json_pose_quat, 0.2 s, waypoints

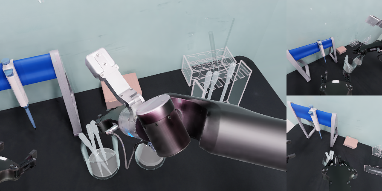R 570 58 213, 64 32 -70, 45 -89 0, 16. L 514 256 224, 76 -40 -51, -46 -89 0, 68. Camera 166 62 799, 60 -13 -79, -22 -98 0
{"right": {"position": [0.570, 0.058, 0.213], "rotation": [0.090, -0.896, -0.216, -0.378], "gripper": 0.016}, "left": {"position": [0.514, 0.256, 0.224], "rotation": [0.118, 0.844, -0.205, 0.482], "gripper": 0.068}}

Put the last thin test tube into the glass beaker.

{"right": {"position": [0.569, 0.025, 0.219], "rotation": [0.085, -0.893, -0.204, -0.392]}, "left": {"position": [0.513, 0.256, 0.224], "gripper": 0.069}}
